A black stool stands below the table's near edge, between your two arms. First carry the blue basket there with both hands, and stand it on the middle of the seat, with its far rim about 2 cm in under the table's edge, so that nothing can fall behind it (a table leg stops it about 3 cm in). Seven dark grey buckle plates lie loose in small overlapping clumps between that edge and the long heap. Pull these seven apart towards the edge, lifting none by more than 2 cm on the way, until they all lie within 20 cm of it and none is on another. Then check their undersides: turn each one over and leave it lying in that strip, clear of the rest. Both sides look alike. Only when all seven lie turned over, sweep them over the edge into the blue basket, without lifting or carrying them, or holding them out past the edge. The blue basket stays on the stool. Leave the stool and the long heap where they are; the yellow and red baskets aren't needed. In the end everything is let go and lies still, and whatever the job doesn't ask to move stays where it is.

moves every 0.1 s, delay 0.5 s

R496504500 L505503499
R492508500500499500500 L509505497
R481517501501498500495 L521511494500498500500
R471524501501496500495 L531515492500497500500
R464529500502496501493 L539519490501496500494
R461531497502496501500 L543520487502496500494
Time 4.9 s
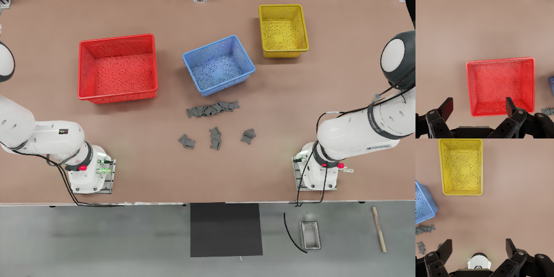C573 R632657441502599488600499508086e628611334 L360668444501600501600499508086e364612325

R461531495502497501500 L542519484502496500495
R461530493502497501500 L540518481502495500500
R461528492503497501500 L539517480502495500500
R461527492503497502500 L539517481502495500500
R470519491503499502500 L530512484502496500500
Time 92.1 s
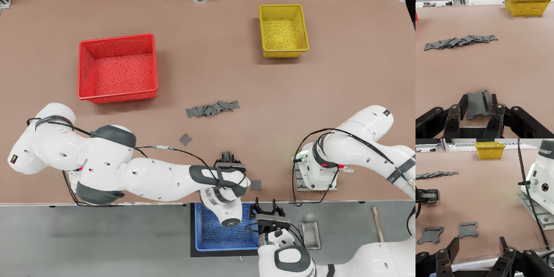C573 R567771266508557582600498491067e662676243 L527778313503558581600501495041e435661278

L519500482502508501490
L514498490503506501490
L510497495503505501490
L507497496502505501490
L505497497502504501490
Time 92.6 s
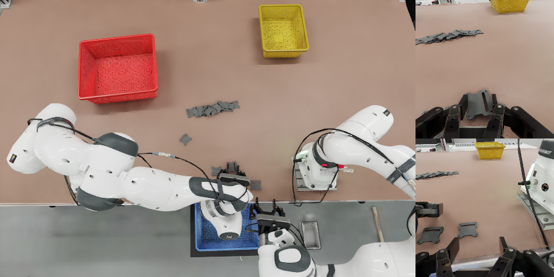C573 R567771266508557582600498491067e662676243 L534780301511559580599501486041e436665275

L504497497502504501490
L504497497502504501490
L504497497502504501519
L504497497502504501519
L504497497502504500519
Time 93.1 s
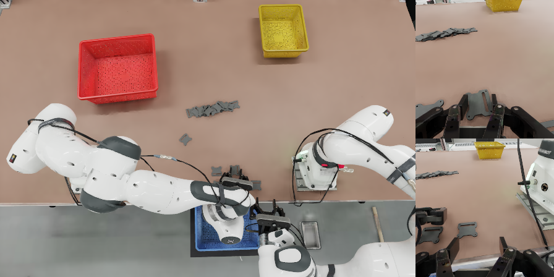C573 R567771265509557582600498491067e662675243 L536780300512558580599501485041e436668274

L504497497502504500509
L503497499
L502497500
L502497502
L501498503
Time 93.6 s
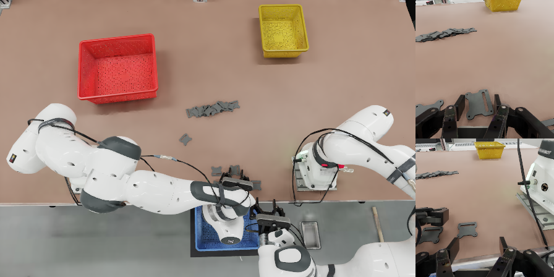C573 R567771265509557582600498491067e662675243 L536781299513558581599502483060e436668274

L501498502
L500499501
L500499500
hold
hold
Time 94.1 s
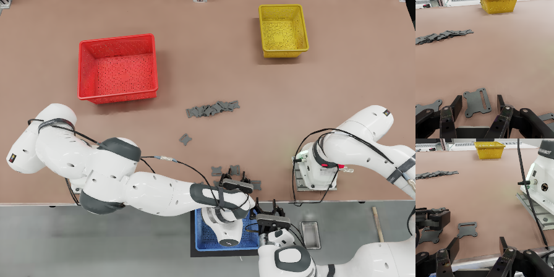C573 R567771265509557582600498491067e662675243 L537780298515557581598502481060e436668273

L498493500
L497487501
L487478507
L475470513500501500500
L462473520499502500500
L451479524
L444485526498502500500
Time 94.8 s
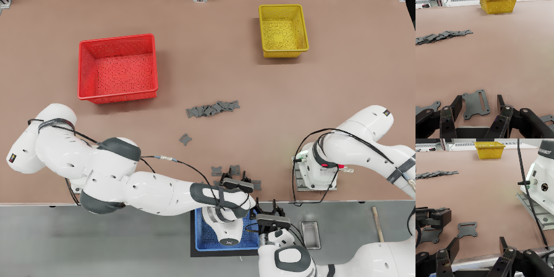C573 R567771265509557582600498491067e662675243 L538779299515557581598502480060e435666273

L441491526
L441494525499502499500
L443495524
L457495516e481467513
L458494516498501498500e481469514
